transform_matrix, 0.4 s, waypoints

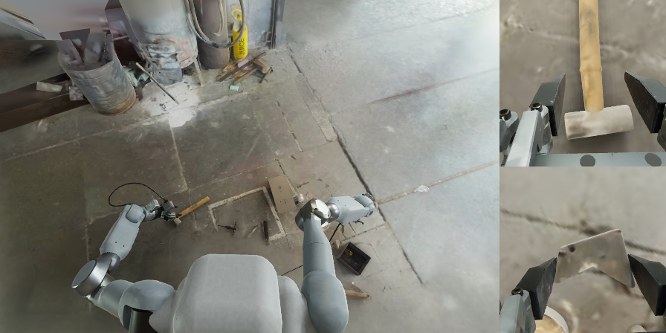R 442 -559 68, 11 -12 -99, -74 -67 0, 65. L 446 383 86, 32 -45 -83, -82 -57 0, 52. Camera 51 -34 1462, 44 2 -90, 2 -100 -1
right matrix: 0.665 -0.738 0.112 0.442 -0.728 -0.675 -0.120 -0.559 0.164 -0.002 -0.986 0.068; gripper: 0.065
left matrix: 0.476 -0.820 0.318 0.446 -0.683 -0.572 -0.454 0.383 0.554 -0.001 -0.832 0.086; gripper: 0.052

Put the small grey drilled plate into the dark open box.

right matrix: 0.662 -0.741 0.114 0.338 -0.730 -0.672 -0.124 -0.560 0.168 -0.001 -0.986 0.128; gripper: 0.051
left matrix: 0.476 -0.821 0.317 0.446 -0.683 -0.571 -0.455 0.383 0.554 0.000 -0.832 0.086; gripper: 0.053
